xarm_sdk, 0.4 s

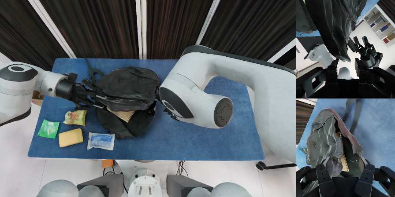R 403 -65 209, 36 35 -87, -63 -60 -50, 56. L 399 184 249, -25 -93 -26, 70 -36 62, 32. Camera 181 -2 840, 37 0 -93, 1 -100 1
right.set_servo_cartesian([403.5, -64.5, 208.8, -150.0, 0.1, -46.3])
right.set_gripper_position(563)
left.set_servo_cartesian([399.1, 184.5, 249.2, 112.6, 48.0, 2.3])
left.set_gripper_position(317)

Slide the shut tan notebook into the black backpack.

right.set_servo_cartesian([403.3, -64.7, 209.0, -150.1, 0.1, -46.3])
right.set_gripper_position(846)
left.set_servo_cartesian([372.3, 199.7, 252.6, 109.9, 41.4, -0.3])
left.set_gripper_position(847)
